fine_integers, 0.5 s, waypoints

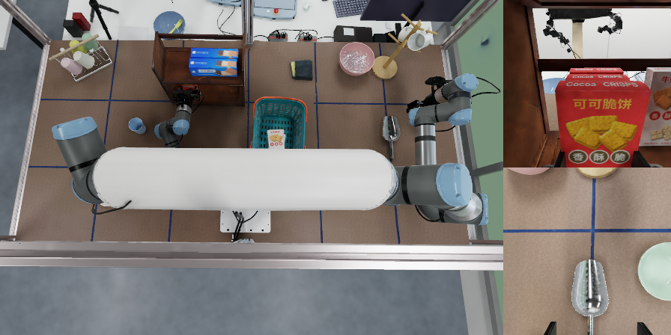R 445 -833 237, 2 13 -99, 0 -99 -13, 87. L 647 319 99, 93 -2 -36, -2 -100 0, 75. Camera -152 -17 1611, 22 -1 -98, 0 -100 1
44457,-83294,23727,-30137,-46,-376,8737,64710,31904,9917,25836,-241,17701,7481

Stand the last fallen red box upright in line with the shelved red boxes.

44461,-83292,23730,-30137,-47,-377,8736,67112,31944,8944,25832,-234,17711,7479
